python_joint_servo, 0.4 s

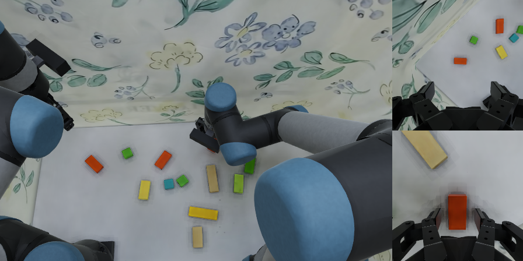R joints -165 -77 134 -147 -90 229, 360 -75 26, 0 0 -100, 55 83 0, 50. L joints -204 -116 116 -89 -91 17, 329 308 319, -3 -1 -100, -65 -76 3, 85. Camera 9 -10 931, 40 0 -92, -5 -100 -2
right.servo_j([-2.877, -1.348, 2.338, -2.562, -1.572, 3.990])
right.gripper.move(0.050)
left.servo_j([-3.553, -2.019, 2.019, -1.547, -1.589, 0.299])
left.gripper.move(0.085)

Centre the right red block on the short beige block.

right.servo_j([-2.876, -1.341, 2.345, -2.576, -1.572, 3.991])
right.gripper.move(0.008)
